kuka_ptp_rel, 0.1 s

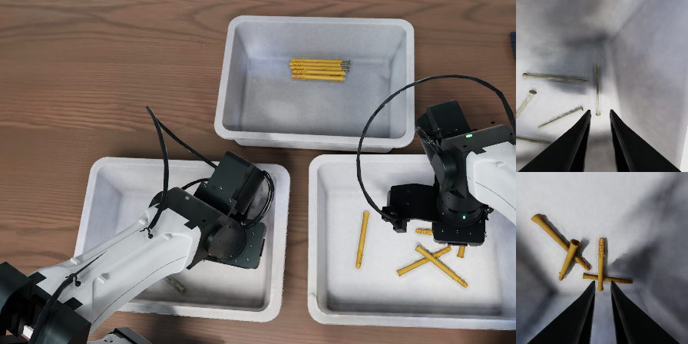R joints 19 97 54 -51 7 -68, 251 -190 49, -2 -15 -99, 100 -6 -1, 20. L joints -30 81 34 -33 2 -19, 203 131 47, 14 -13 -98, -18 -98 10, 25. Camera -5 10 873, 37 12 -92, 8 -99 -10

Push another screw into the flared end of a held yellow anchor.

R: PTP_REL {A1 -0.04, A2 0.29, A3 -0.36, A4 0.77, A5 -0.03, A6 0.04}
R: GRIP(21.0)
L: PTP_REL {A1 0.02, A2 0.47, A3 -0.49, A4 1.11, A5 0.00, A6 0.02}
